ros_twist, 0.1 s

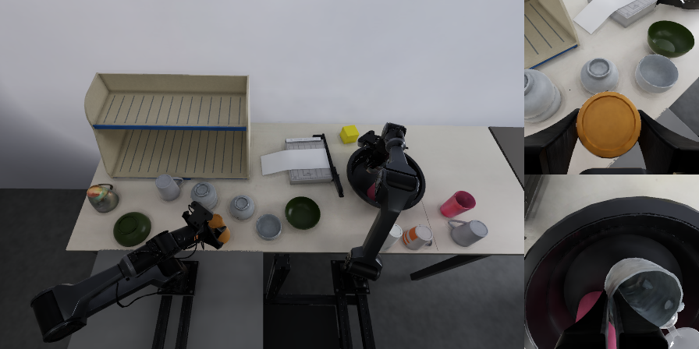R 416 -447 108, 3 -2 -100, 60 -80 3, 3. L 144 168 161, 54 -47 -70, -66 -75 -1, 58. Camera -181 33 1017, 52 -2 -86, -1 -100 2

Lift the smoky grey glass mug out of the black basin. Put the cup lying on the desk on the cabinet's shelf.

right_twist: {linear: {x: 0.000, y: 0.000, z: 0.000}, angular: {x: 0.00, y: 0.00, z: 0.00}}
right_gripper: {position: 0.000}
left_twist: {linear: {x: 0.001, y: -0.010, z: 0.014}, angular: {x: -0.06, y: 0.01, z: 0.01}}
left_gripper: {position: 0.016}
